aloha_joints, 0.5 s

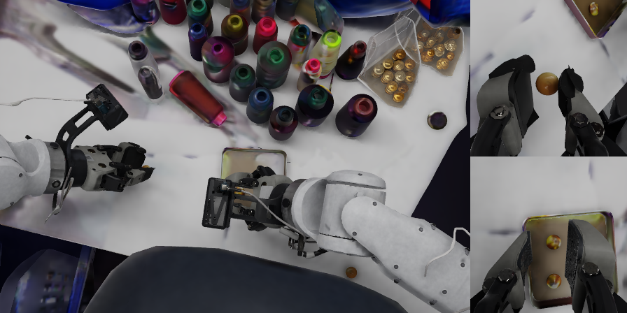R joints -44 -48 18 -114 -50 -25 47, 286 24 90, 5 65 -76, 99 6 12, 27. L joints 78 -18 -46 -114 7 -12 -27, 298 179 87, 26 -70 -67, -52 -68 51, 18. Camera 186 2 1021, 17 4 -98, 20 -98 0
[1.362, -0.322, -0.803, -1.998, 0.123, -0.205, -0.465, 0.15, -0.763, -0.839, 0.311, -1.997, -0.880, -0.443, 0.812, 0.23]

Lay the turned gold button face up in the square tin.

[1.506, -0.560, -0.824, -1.759, -0.282, -0.616, -0.445, 0.12, -1.094, -0.710, 0.348, -1.823, -1.282, -0.316, -0.301, 0.22]
